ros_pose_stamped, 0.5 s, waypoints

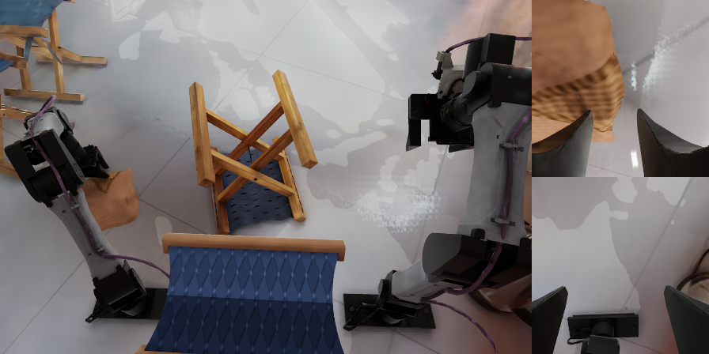R 273 -358 320, 49 -2 -87, -2 -100 1, 87. L 398 524 16, 0 -2 -100, 93 37 -1, 39. Camera -175 -33 854, 56 3 -83, 3 -100 -2
right_pose: {position: {x: 0.2734, y: -0.3580, z: 0.3204}, orientation: {x: 0.967, y: -0.011, z: 0.254, w: 0.007}}
right_gripper: {position: 0.0870}
left_pose: {position: {x: 0.3983, y: 0.5245, z: 0.0162}, orientation: {x: 0.560, y: 0.829, z: -0.008, w: 0.004}}
left_gripper: {position: 0.0386}

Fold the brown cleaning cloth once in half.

right_pose: {position: {x: 0.2735, y: -0.3580, z: 0.3204}, orientation: {x: 0.967, y: -0.011, z: 0.254, w: 0.007}}
left_pose: {position: {x: 0.3985, y: 0.5240, z: 0.0182}, orientation: {x: 0.560, y: 0.828, z: -0.006, w: 0.003}}
left_gripper: {position: 0.0000}
